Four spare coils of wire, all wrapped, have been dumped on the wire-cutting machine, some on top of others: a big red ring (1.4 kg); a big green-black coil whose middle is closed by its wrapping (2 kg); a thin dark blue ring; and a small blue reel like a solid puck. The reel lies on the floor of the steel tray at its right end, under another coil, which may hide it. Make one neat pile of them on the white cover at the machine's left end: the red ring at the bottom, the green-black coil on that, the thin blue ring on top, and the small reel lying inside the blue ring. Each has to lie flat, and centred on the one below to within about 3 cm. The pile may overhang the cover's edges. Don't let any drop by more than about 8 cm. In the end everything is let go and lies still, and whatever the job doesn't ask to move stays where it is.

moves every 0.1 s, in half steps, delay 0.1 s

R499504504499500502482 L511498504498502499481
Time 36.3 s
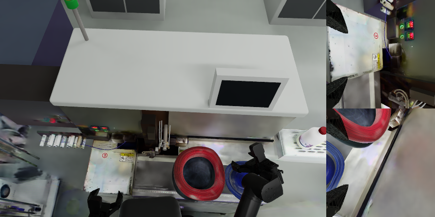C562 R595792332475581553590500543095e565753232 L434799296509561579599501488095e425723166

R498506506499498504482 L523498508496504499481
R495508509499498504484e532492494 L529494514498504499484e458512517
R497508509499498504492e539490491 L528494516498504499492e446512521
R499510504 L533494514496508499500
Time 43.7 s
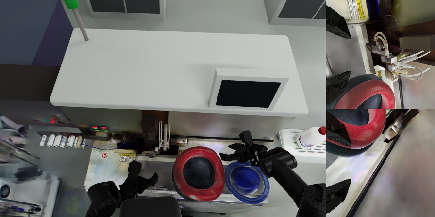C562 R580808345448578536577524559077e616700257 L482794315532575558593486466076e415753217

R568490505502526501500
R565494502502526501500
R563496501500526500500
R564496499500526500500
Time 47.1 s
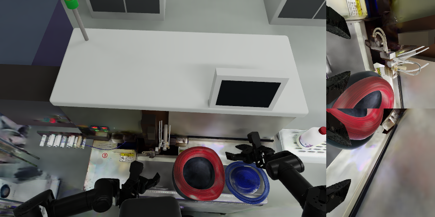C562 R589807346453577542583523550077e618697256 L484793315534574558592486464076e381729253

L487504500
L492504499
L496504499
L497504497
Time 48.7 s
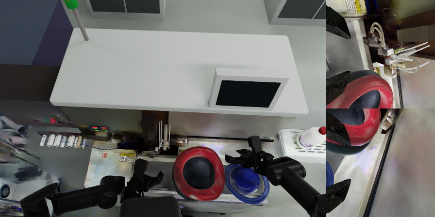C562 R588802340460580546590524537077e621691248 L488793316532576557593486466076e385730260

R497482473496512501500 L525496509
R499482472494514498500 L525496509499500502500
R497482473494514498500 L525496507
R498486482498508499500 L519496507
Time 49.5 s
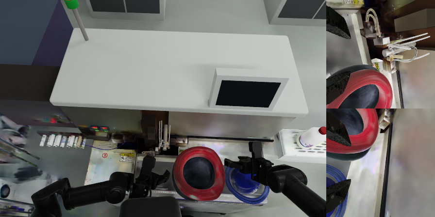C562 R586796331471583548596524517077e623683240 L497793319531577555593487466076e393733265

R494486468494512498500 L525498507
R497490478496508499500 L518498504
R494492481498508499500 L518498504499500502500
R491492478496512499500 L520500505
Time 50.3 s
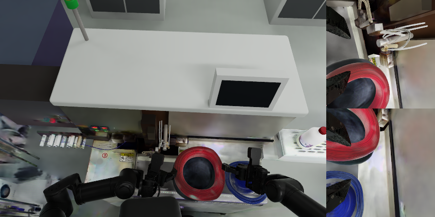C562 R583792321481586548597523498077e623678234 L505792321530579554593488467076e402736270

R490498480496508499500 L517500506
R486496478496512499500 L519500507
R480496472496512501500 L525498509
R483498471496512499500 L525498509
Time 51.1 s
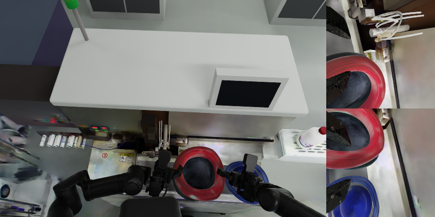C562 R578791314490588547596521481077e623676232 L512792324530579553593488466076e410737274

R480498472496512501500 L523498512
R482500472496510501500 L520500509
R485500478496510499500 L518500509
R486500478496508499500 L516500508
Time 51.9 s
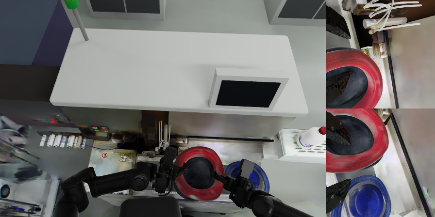C562 R574791306498590543593518467077e623677232 L518792327529579553593488467076e415737276

R489500488 L512500502
R490500486498504499500 L509500503
R491500488 L509500503
R489500490500504500500 L509500503
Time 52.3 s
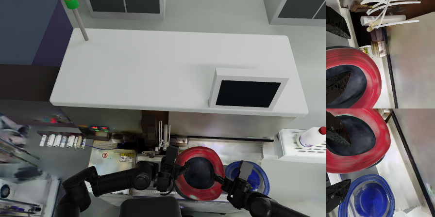C562 R573790305499590543592518464077e623677232 L519792328530579553593488467076e417737277

R491500490 L510500501
R489500488497502501500 L510500501
R491500490497504501500 L510500501
R493500491 L510502501e507492511
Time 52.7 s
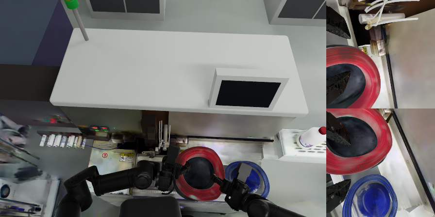C562 R571790303501591542591517461077e623678232 L521792329530579554593488467076e418737278

R491500490498504499500 L508502501e506490513
R493500489 L508500503
R488500492497502501500 L509498503
R491500488497504501500 L509500503
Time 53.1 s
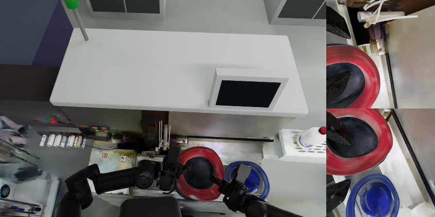C562 R570790302502591541589516458077e623679233 L522792329529579553593488466076e419736279

R492498493 L508500503
R494500494 L506500500
L504498499
hold
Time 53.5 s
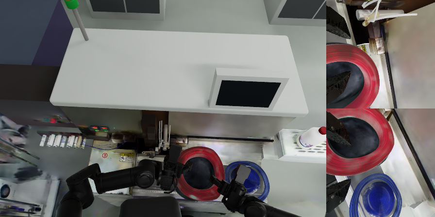C562 R569790301503591541589517457077e623679233 L523792329530579553593488466076e420736280

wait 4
R499512502 L503512499
R499524502 L502522501
R500528500 L498530499
R498526499501500498500 L499526497
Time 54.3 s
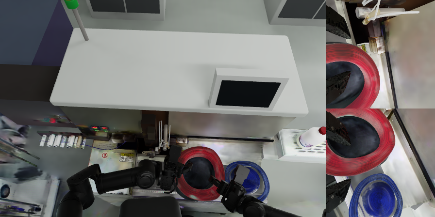C562 R569793301503591541589517457077e623681235 L523795330530579553593488466076e420736279

R500522500 L501524498
R499522497 L501522498
R502520501 L499520497
R500518500 L499518497
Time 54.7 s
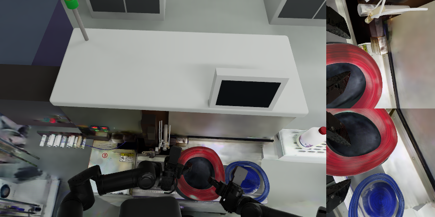C562 R569797301504591541589516457077e623684237 L523799330530579553593488466076e421737278

R500516500 L501518498
R500514500 L501516498
R500512500 L499512497
R500510500 L499510497
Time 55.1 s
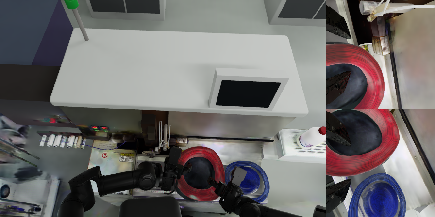C562 R569800301504591541589516457077e623686238 L523802330530579553593488466076e421738278

R500510500 L498512499
R502510501 L499512497
R502510501 L501512498
R502510501 L501510498
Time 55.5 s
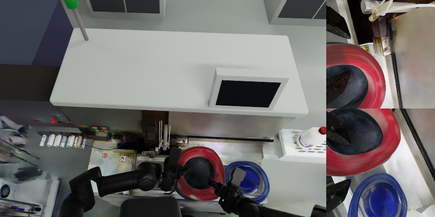C562 R569802301504591541589516457077e623687239 L523804330530579553593488466076e421738277

R499510502 L499512497
R500510500 L499512497
R500510500 L499512497
R502510501 L500510500
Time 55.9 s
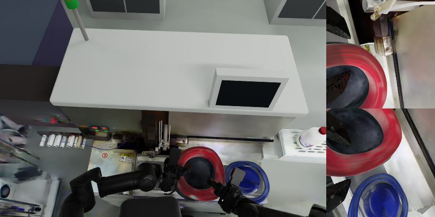C562 R569804301504591541589516457077e622689240 L523805330530579553593488466076e422739277

R501510503 L500510500
R501510503 L501512498
R500508500 L501508498
R500504500 L499504497
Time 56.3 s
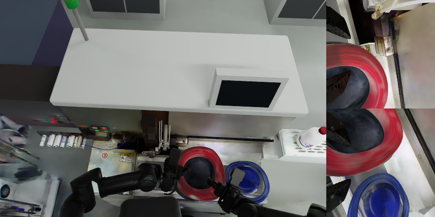C562 R569805301504591541589516457077e622690241 L523807330530579553593488466076e422739277

L499502497
hold
hold
R502500501500500500460 L500502500503500499460
R500500500500500500460 L500502500503500499460
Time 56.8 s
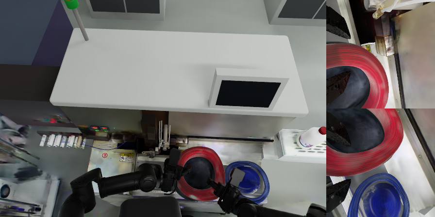C562 R569806301503591541589516457074e622690241 L523807330530579554593488466073e422739276

R500500500500500500460 L499502497500500500460
R497500501501498503460 L498500499500500500460
R497500501501498503460 L498500499500500500460
R497500501500500500460 L500500500500500500460
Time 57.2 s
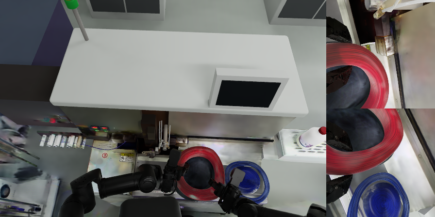C562 R569806301503591541589516457056e622690241 L523807329530579554593488466052e422739276

hold
hold
hold
hold
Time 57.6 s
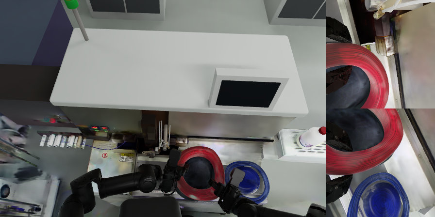C562 R569806301504591541589516457056e622690241 L523807329530579554593488466052e422739276

R498492499 L500492500
R498484499 L500486500
R494474498 L496476499
R491466501 L493466502
R489462502 L490462503
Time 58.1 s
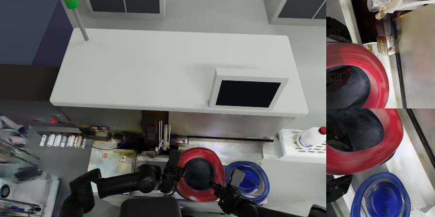C562 R568803298504592539589515456056e622688239 L522805327530579553593487466052e420739276

R489462502 L491462501
R492474506 L494472504
R497486509 L499484508
R499492510 L501490509
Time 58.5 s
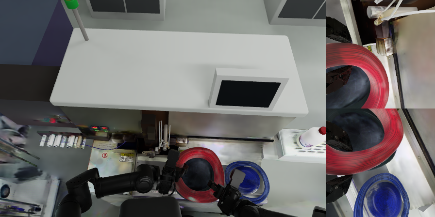C562 R567799297504592540589515456056e623686238 L521801326530579553593488466052e418738276

R499492510 L501490509
R499492510 L501490509
R499492510 L501490509
R499492508 L502492507
R498496506 L501496504
R499498504
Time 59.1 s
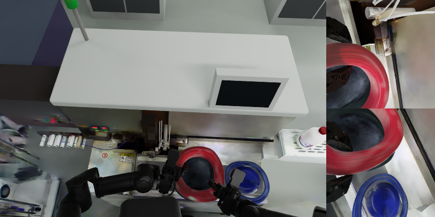C562 R567799298504591541589516457056e623686238 L521800327530579554593488466052e418738276

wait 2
R491498497502498501490 L489498494500498500490
R483496494502496501490 L481496487500496500490
R479498486499494502490 L476498479500496500490
R480500484 L476500477500496500490
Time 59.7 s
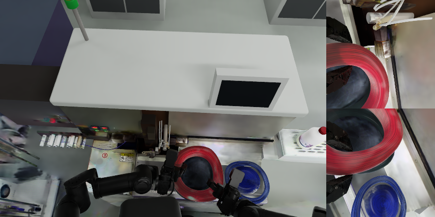C562 R565797298502591542590517459056e623686238 L518799326529578555594488468052e416738275

R480500484497496501490 L476500477498496499490
R480502484498496499490 L476502477497496501490
R484502486498496499490 L479500480500496500490
R482502485498496499490 L480500478500496500490
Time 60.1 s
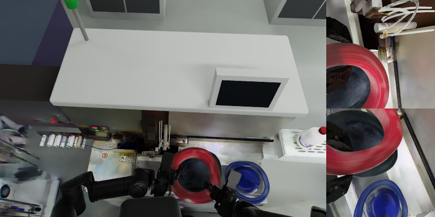C562 R561797297501591542591517462056e623687239 L514798323527578556595488471052e412739273

R481500483498494499490 L479500476500496500490
R481502483 L477500475500496500490
R479502482497496501490 L477500475497496501490
R479502482497494501490 L477500475497496501490
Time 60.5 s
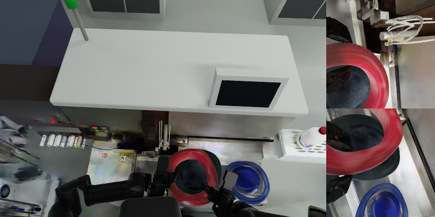C562 R557796295499591542592517465056e622689240 L508798320525578557596488475052e408739269

R480500484 L478498477500496500490
R482500485500496500490 L481500481
R483502483498496499490 L480500478500496500490
R481502483497494501490 L479500476
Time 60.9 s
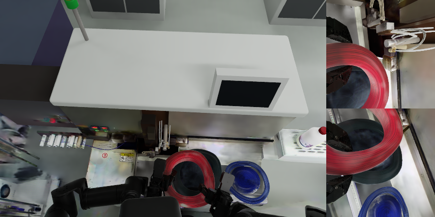C562 R554795294498590543593517468056e622690240 L505797317523578559597488477052e405740267

R479502482 L477500475498496499490
R479502482498494499490 L477500475498496499490
R479502482 L477500475499494502490
R479502482498496499490 L477498475
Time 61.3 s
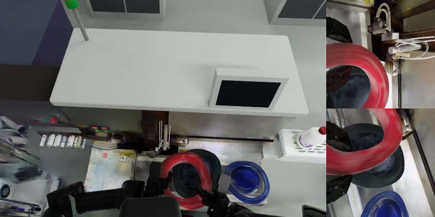C562 R550795292496590543594517472056e622692241 L500796314521578559597489481052e401740264

R483502483497496501490 L482500479500498500490
R482502485497494501490 L481500481498496499490
R479502486 L478500479
R475502487500494500490 L473500480500496500490
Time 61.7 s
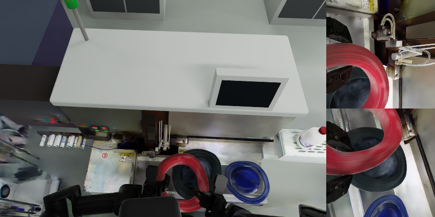C562 R546794291495590543595518475056e621694242 L495795310519578560598489484052e398739261

R475502487 L473500480500494500490
R476504483497494501490 L476502477
R476504485497494501490 L476500479500496500490
R476502485 L475500481500496500490e481502470
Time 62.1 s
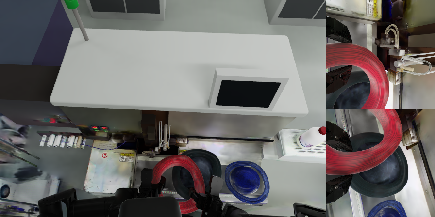C562 R542794290493590544596518478056e620697244 L490795308517577561599489487052e394738257

R475504487498496499490 L473502480500496500490e482500468
R474506491498494499490 L472504484500496500490
R472508494498494499490 L473504486498496499490
R472506494498494499490 L472504488498496499490
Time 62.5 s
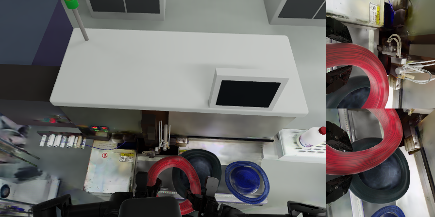C562 R536794289491590543597518482056e619701247 L484795305514577562599489491052e389737252

R472506496 L472502488500494500490
R473506497500494500490 L472500488
R472506496500494500490 L472502488500496500490
R478506496 L476502489
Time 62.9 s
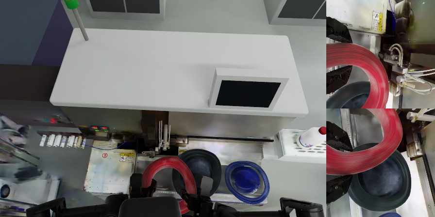C562 R531794289490589544597518485056e616706251 L478795303512577563599489494052e386735249

R476508496498494499490 L476504489500496500490
R475508498498494499490 L474504491500494500490e486494474
R473508499 L472504490e484494473
R471508498498496499490 L471504492500496500490
